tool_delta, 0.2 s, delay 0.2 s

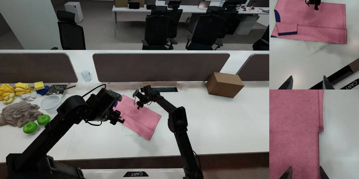R 58 817 641, -43 84 34, 54 -7 84, 33. L -89 503 323, 26 83 50, 89 0 -46, 37. Camera 856, 2 71 70, 100 -3 0

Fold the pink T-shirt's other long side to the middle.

R499501502499500500501 L500500500500500500501
